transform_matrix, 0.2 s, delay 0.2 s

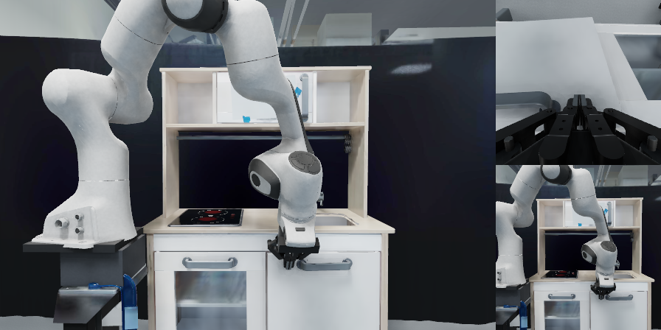R 449 95 147, -5 54 -84, -100 -5 3, 2. Camera 371 -753 437, -4 100 -3, 100 4 0
matrix: 0.031 -0.998 -0.053 0.449 -0.841 -0.054 0.539 0.095 -0.541 0.028 -0.841 0.147; gripper: 0.002

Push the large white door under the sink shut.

matrix: 0.015 -1.000 -0.016 0.437 -0.810 -0.021 0.587 0.114 -0.587 0.004 -0.810 0.151; gripper: 0.000
